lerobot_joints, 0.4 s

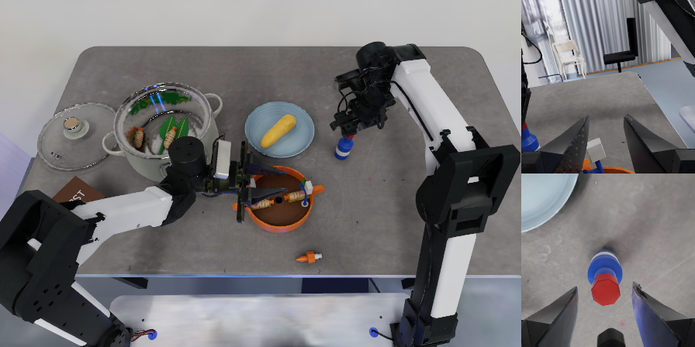R joints 9 123 117 -73 -4 -15, 449 -227 116, 13 7 -99, 40 -91 -1, 42. L joints -32 99 46 47 61 15, 273 -41 191, -5 -100 -3, -99 5 -14, 29. Camera -3 3 739, 47 0 -88, -2 -100 0
{"right_j1.pos": 9.3, "right_j2.pos": 122.7, "right_j3.pos": 116.8, "right_j4.pos": -73.1, "right_j5.pos": -3.6, "right_j6.pos": -15.1, "right_grip.pos": 47, "left_j1.pos": -31.6, "left_j2.pos": 99.3, "left_j3.pos": 46.2, "left_j4.pos": 47.2, "left_j5.pos": 60.9, "left_j6.pos": 15.2, "left_grip.pos": 33}

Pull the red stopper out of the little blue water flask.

{"right_j1.pos": 9.4, "right_j2.pos": 122.6, "right_j3.pos": 114.2, "right_j4.pos": -69.7, "right_j5.pos": -3.7, "right_j6.pos": -14.9, "right_grip.pos": 48, "left_j1.pos": -31.6, "left_j2.pos": 99.3, "left_j3.pos": 46.2, "left_j4.pos": 47.2, "left_j5.pos": 60.9, "left_j6.pos": 15.2, "left_grip.pos": 34}
